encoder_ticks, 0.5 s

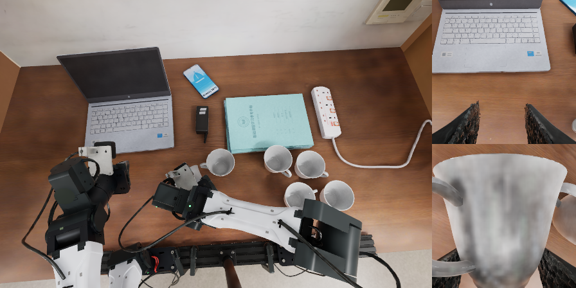R joints 68 106 71 -43 20 35, 192 83 67, 38 6 -92, 49 -86 15, 67. L joints 15 48 38 -37 10 11, 257 287 173, 70 0 -71, 1 -100 1, 42. Camera 66 25 789, 36 -2 -93, -6 -100 -1
2824,3254,2856,1561,2274,2447,67,2222,2595,2483,1622,2165,2169,42

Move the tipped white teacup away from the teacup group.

2787,3261,2768,1777,2308,2220,54,2222,2595,2483,1622,2165,2169,42
